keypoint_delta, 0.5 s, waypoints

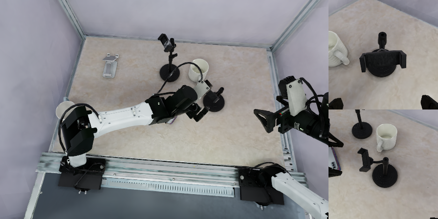R 340 532 223, -38 63 68, 87 0 49, 91. L 154 695 314, 69 57 45, 57 -5 -82, 91. Camera 883, 1 93 37, 100 -1 0

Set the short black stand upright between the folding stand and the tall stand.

R499504501495503489500504499 L501494502506493503500490510
